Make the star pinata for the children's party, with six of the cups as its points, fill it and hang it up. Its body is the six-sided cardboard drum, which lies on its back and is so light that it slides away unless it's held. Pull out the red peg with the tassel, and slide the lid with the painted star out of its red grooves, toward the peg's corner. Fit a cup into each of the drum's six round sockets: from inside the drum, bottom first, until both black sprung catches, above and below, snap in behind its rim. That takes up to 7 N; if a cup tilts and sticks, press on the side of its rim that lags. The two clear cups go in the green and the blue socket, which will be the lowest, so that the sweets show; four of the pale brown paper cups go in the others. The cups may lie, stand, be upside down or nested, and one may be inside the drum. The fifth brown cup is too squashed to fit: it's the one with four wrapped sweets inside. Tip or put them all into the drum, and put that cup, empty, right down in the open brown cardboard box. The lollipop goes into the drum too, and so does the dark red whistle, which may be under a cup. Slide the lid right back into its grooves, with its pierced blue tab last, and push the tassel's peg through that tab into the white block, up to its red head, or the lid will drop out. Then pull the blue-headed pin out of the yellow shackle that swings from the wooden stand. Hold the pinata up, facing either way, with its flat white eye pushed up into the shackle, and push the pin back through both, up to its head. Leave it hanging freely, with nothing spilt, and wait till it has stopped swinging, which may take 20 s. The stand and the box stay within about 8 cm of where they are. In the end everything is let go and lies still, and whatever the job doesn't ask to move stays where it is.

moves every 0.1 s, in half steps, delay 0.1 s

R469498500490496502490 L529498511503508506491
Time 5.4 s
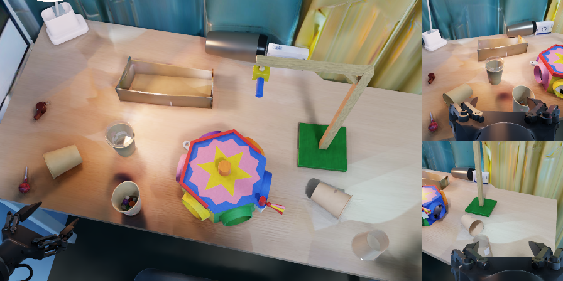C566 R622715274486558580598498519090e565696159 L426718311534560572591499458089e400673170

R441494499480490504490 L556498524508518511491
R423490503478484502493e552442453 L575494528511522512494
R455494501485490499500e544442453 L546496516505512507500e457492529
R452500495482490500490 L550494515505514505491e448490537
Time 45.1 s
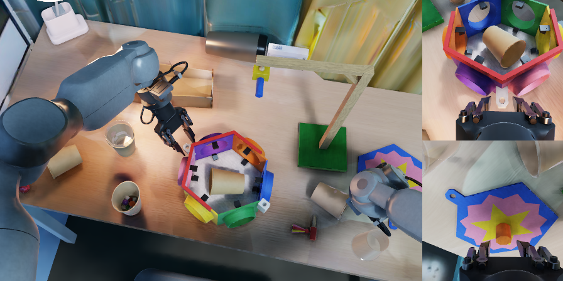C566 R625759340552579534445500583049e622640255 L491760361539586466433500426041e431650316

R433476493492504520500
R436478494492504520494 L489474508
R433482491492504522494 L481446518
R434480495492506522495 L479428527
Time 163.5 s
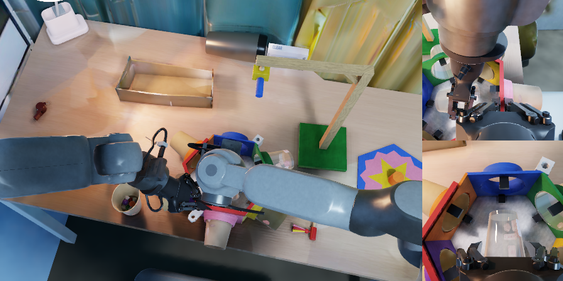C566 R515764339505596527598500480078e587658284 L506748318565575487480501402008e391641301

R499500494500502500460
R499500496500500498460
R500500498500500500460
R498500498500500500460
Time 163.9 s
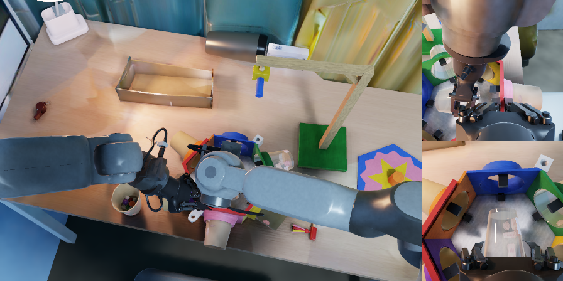C566 R515764338506596527598500479067e587658284 L506748318565575487480501402008e391641301

R498500500500500500460
R503486516514498497490
R506470531527498495490
R507478535518496497490
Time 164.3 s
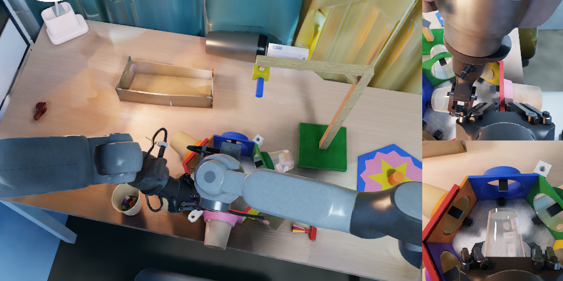C566 R515763341507594534598500479067e587658284 L506748318565575487480501402008e391641301

R510492541
R514496552
R510496551
R506494552
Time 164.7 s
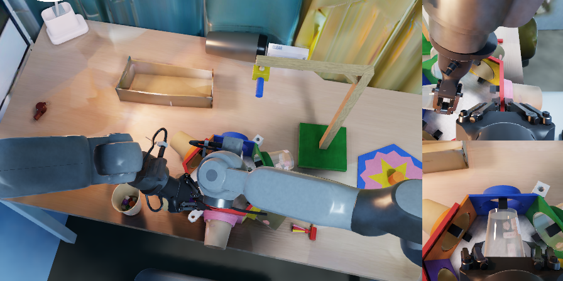C566 R518762349507592538598500481067e587656284 L506748318565575487480501402008e391641301

R506494552
R506494552
R508496551
R504496532500502500514
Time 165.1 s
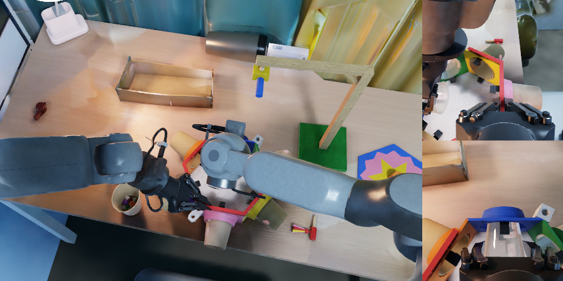C566 R519762358507592538598500481067e584656286 L506748318565575487480501402008e391641301

R500494512500502500509
R496496501500500500507
R498496502
R498496502
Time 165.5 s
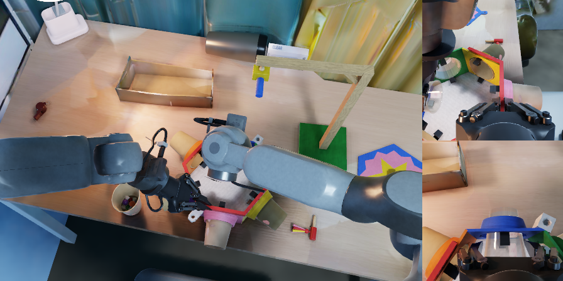C566 R520761361508592538598500480076e583655286 L506748318565575487480501402008e391641301

R498496502
R494476481500500500508
R488456460500500500508
R483468444492500502506
R486492438484500503500
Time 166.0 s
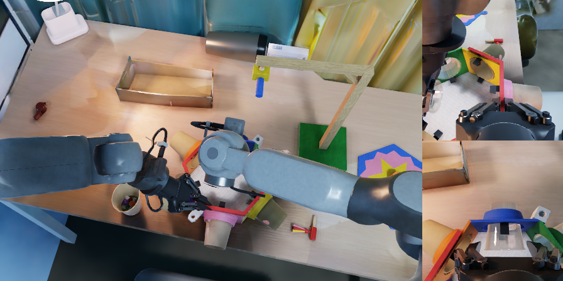C566 R518757355508592537598500480083e585654286 L506748318565575487480501402008e391641301

R492520459488500502474
R496536480494500503474
R501550494498500500468
R502552500498500498482
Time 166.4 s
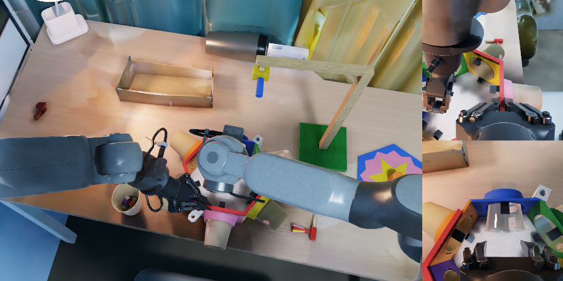C566 R517761348506595531598500480058e586655285 L506748318565575487480501402008e391641301

R503536516498500500490
R504520532e488516500
R510506543e486512503
R506502542
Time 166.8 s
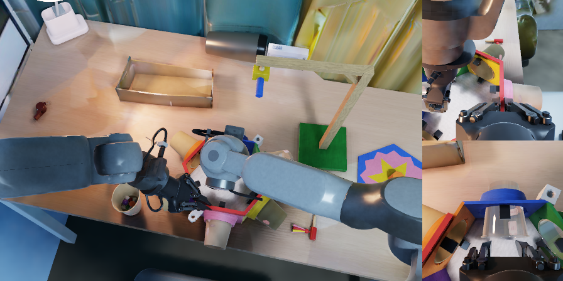C566 R518767352506595531598500480045e583659285 L506748318565575487480501402008e391641301

R504500542
R504498542
R505496536
R504494530
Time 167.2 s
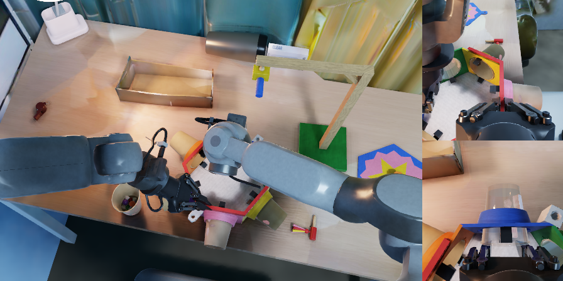C566 R520768359506595530598500480045e580659286 L506748318565575487480501402008e391641301

R501494516
R497496507
R496482503
R496468503
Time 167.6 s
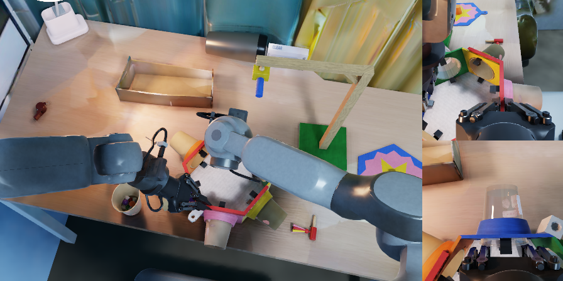C566 R520767362507595531598500480045e579658287 L506748318565575487480501402008e391641301

R497458505
R501458504
R501460504e512494498
R501460504e511494496
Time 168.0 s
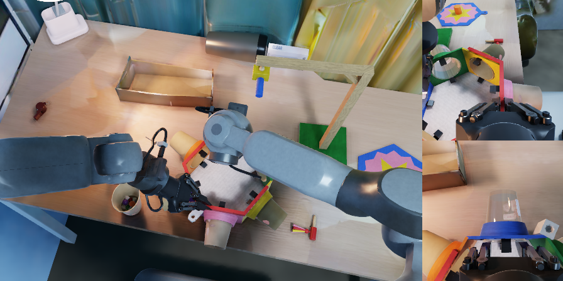C566 R520760362506595531598500480045e581656287 L506748318565575487480501402008e391641301

R498476502
R500490500
R495484474
R490470449
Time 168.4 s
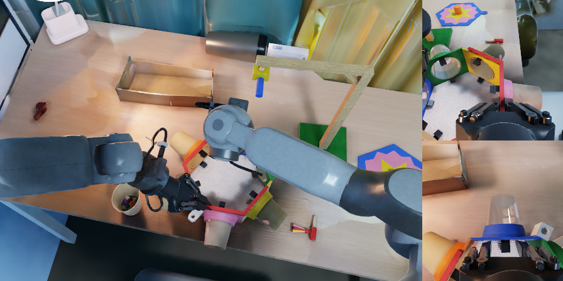C566 R520756361507595531598500480045e583655287 L506748318565575487480501402008e391641301

R487472456
R490460459
R492446451
R486432448
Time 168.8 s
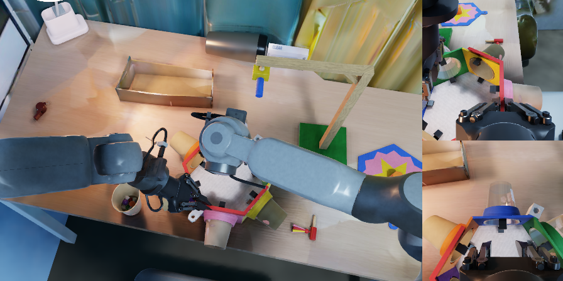C566 R518750351507595530598500479045e587653285 L506748318565575487480501402008e391641301

R488430451e523450502
R493456475e511458506
R502482498
R506498501
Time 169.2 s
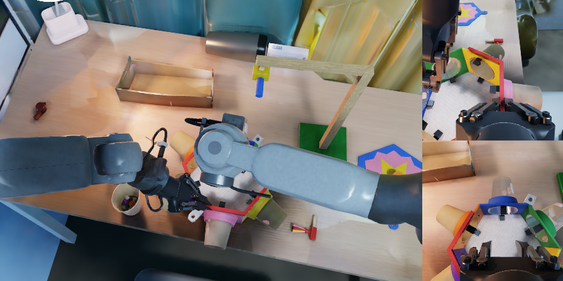C566 R515740344506595531598500480045e590647285 L506748318565575487480501402008e391641301

hold
hold
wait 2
R530494496 L500496500
R558488495 L500492500
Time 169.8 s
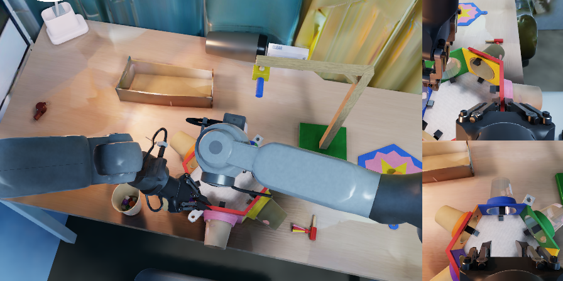C566 R517739344506595531598500480045e592646285 L506748318565575487480500402008e390641301

R569488497 L500488500
R571488496e549468470 L497490505500508498493
R573488496e551464468 L489494508500518498493
R571486498 L485500517502518500493
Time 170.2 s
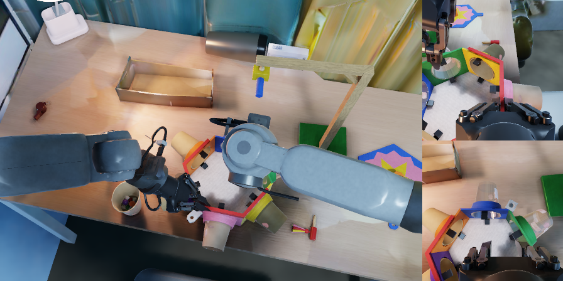C566 R529737343506595531598501480045e601642279 L505746317565574483475499403008e391640301

R571486496 L484500521502520502493
R572486494 L481500520500526500493
R571486498 L484498523502522500493
R571486498 L481502528502522502493
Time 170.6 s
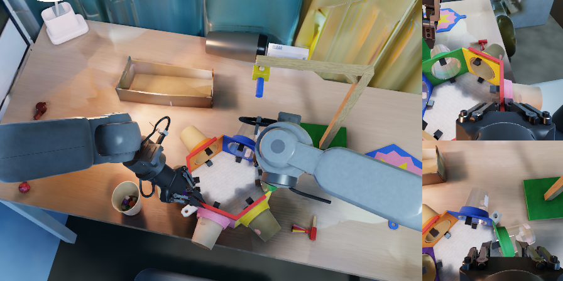C566 R542735342506595530598500480045e610638271 L501746319561574472459499409008e394639304

R573486498 L482500524502526500493
R571488496 L485500527502522500493
R571488496 L485500527502522500493
R573486496 L485500527502526500493
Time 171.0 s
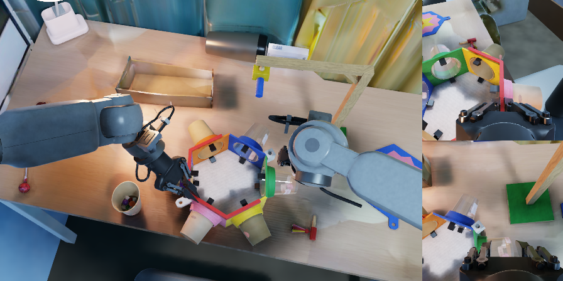C566 R555732341506595530598500480045e617635263 L498746322555574461443500418008e400638308

R571486496 L487500527502524502493
R543492500 L488500531502526502493
R515498501 L487500535502534500493
L486502542502536500493
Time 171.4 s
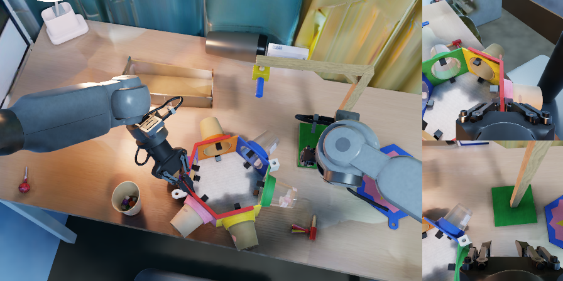C566 R566731340506595531598500479045e622633256 L494746326545574450426500433008e409639312

Re499486504 L488502543502534500493
Re499486504 L496502533502522500493
L501504524502510500493
L500508510
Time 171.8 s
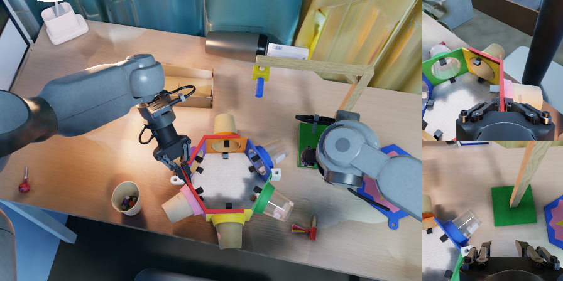C566 R566731340506595531598500480045e622632256 L492746332533575442413500450008e420642315

L503510504
L504506501500500498523
L504502501500500498523
L504500501500500500519
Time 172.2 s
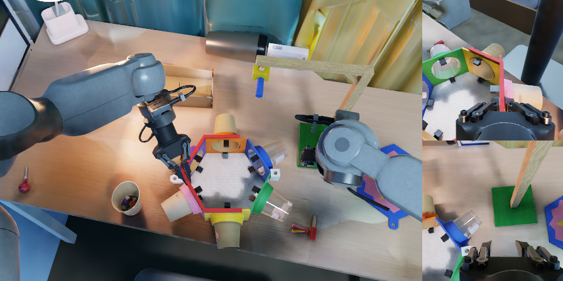C566 R566731340506595531598500480045e622632256 L492748333533575442413500451018e422643316

L502500500500500500505
hold
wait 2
L489474508502502500500
L477448517502502502500
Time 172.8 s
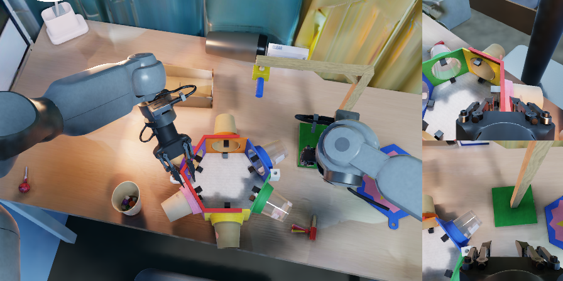C566 R566731340506595531598500480045e622632256 L491747333532575442413500451029e421642316

L478440523504502501500
L462472512511506502506
L441502501515508505506
Re498488502 L428514496516506507500
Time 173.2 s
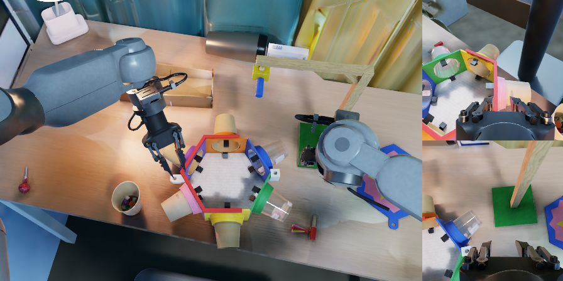C566 R566731340506595531598500480045e622632257 L484740337529579446411501454033e415636315

Re498486502 L456506494511504502500
L456506494511506502505
L442510497515508505500
L428512498516506507500
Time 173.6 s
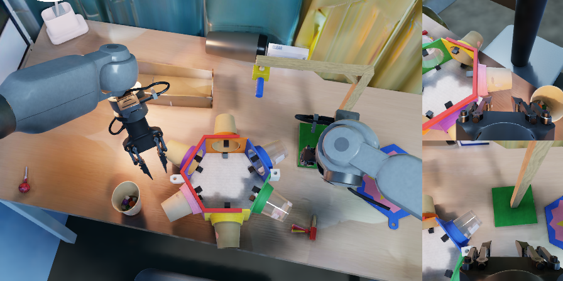C566 R566731340506595531598500480045e622630257 L472742337525585453409503458038e406632311

L456506496509504502500
L458506494511504502500
L443510499515506505500
L428512498515506505500
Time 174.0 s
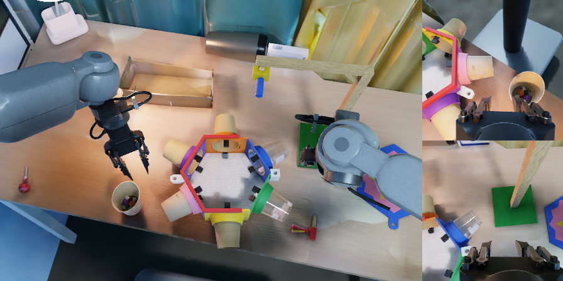C566 R566731340506595531598500480045e622630257 L460744337520590461408504461039e397630307

L458506496511506502500
L458506494511506504508
L445510499515506505508
L428512498515506505506
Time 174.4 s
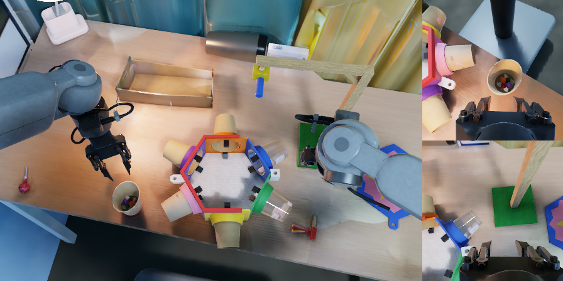C566 R566731340506595531598500480045e622630257 L448746338515594470406504466044e389628301

L458508494511504502500
Re498488502 L460506496511504502505
Re498488502 L445510499515506505505
L428512498515506505500
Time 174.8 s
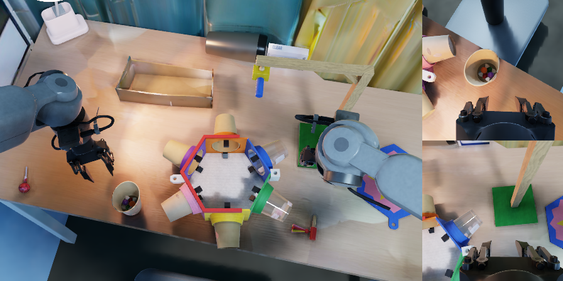C566 R566731340506595531598500480045e622629257 L437748338511597480405505469050e381627294

L458508494509504502500
L458508496511504504500
L445510501517506505500
L430512495517506505500
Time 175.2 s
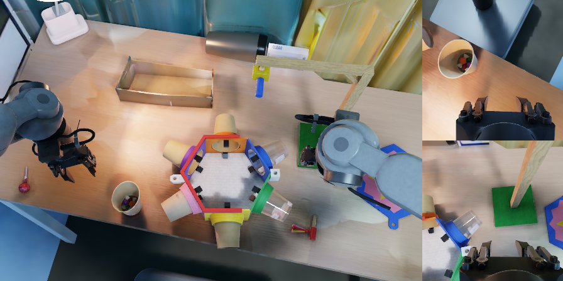C566 R566731340506595531598500480045e622629257 L425750339507599490404504473052e374627287

L458508496509504502500
L461508497509504502500
L445510502515506503500
L430512495517506505500
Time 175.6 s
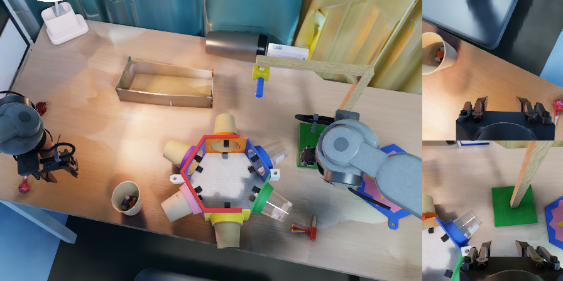C566 R566731340506595531598500480045e622629257 L413752339504600499403504478052e368628278

L458510494511504504500e484492471
L458510494509504502500e486492472
L444508503515506505500
L430514495515504505500
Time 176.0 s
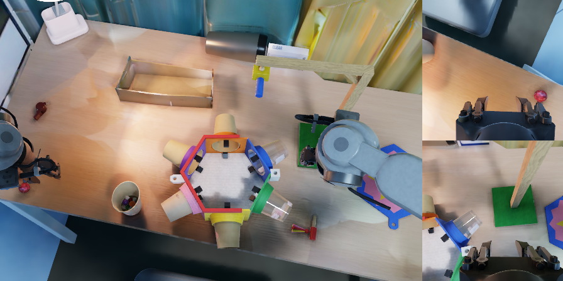C566 R566731340506595531598500480045e622629257 L401754340501600510402502482052e364628270

L458510494509504502500
L466508494509502502500
L465508501509504502500
L466512492507502503500
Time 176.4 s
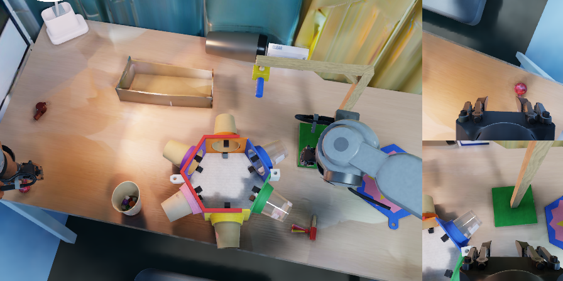C566 R566731340506595531598500480045e622629257 L392756340498598519401501485052e360628262

L471508498507502503500
Re498490502 L477506496
Re498488502 L483506497502502502500
L483504497
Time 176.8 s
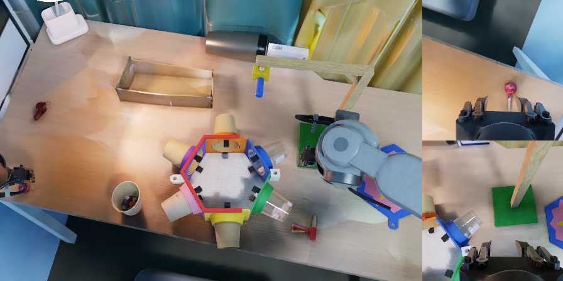C566 R566731340506595531598500480045e621628258 L387757340497597523401500487052e359629258

L485506495502500502500
L485504499
L489504496502500500500
L487504498502502502500
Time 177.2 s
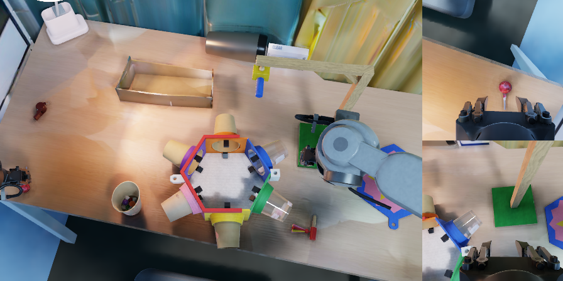C566 R566731340506595531598500480045e621627258 L384757340497597525401500487052e359629256

L489504498
L493504497
L496502499
L497502496
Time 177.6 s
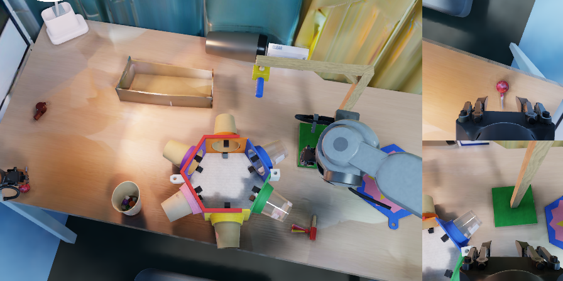C566 R566731340506595531598500480045e621627258 L383757340496597525401499488052e359629256

L498502498
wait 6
L499520496
L500538492
L497544493
L496540499
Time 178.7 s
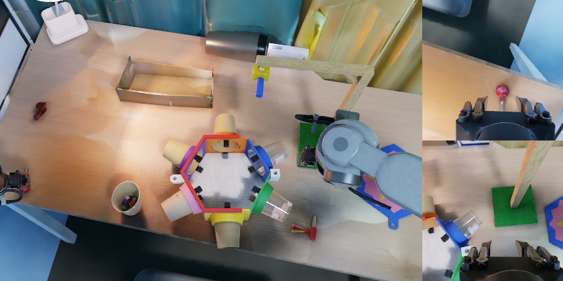C566 R566731340506595531598500480045e621627258 L383762339497597526401500488052e360629259

L495538505
L497538505
L496522501500500500460
L496506499500500500460
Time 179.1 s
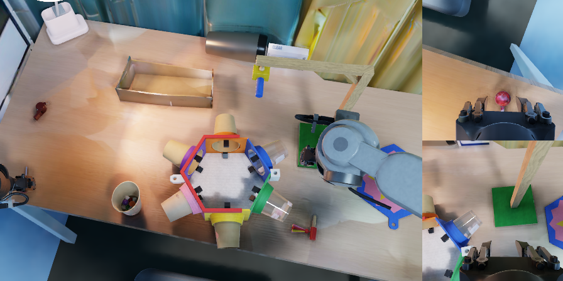C566 R566731340506595531598500480045e621627258 L383769340497597525401500488047e362630266

L496500501502500500460
L498500500502500500474
L498500498500500500474
L500500500500500500474
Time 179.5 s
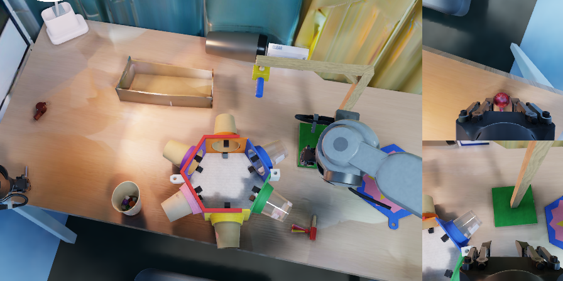C566 R566731340506595531598500480045e621627258 L382770340497597526401500488027e362630265

L513458502500502500490
L525418503500504500490
L558430517502510498490
L579464519501514496490
